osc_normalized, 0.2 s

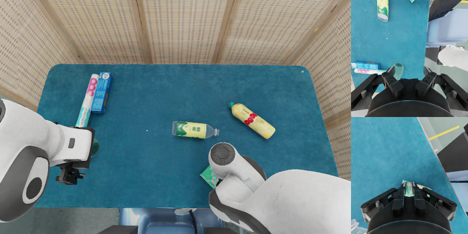R 317 -231 24, -10 -25 -96, -91 41 -1, 17. L 330 249 310, -1 -1 -100, -100 -2 1, 85. Camera 244 -20 890, 36 1 -93, 2 -100 0

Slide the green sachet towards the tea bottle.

[0.010, 0.097, -0.006, 0.000, 0.000, 0.000, 0.60, 0.000, 0.000, 0.000, 0.000, 0.000, 0.000, -1.00]
